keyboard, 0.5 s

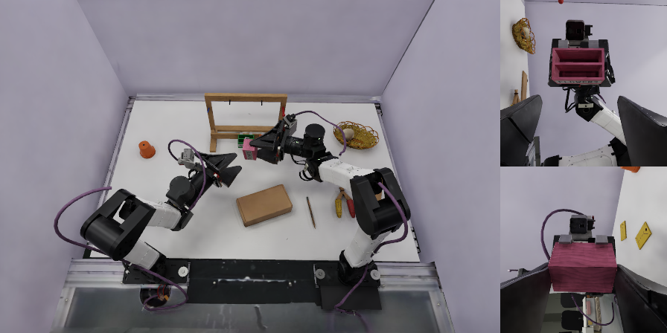R 25 751 500, -94 9 32, 11 99 6, 64. L -45 762 450, 63 -12 77, -12 -99 -6, 87. Camera 974, 1 87 50, 100 -1 0

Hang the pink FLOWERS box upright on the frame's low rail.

R> x14 L> d15 r2 w17
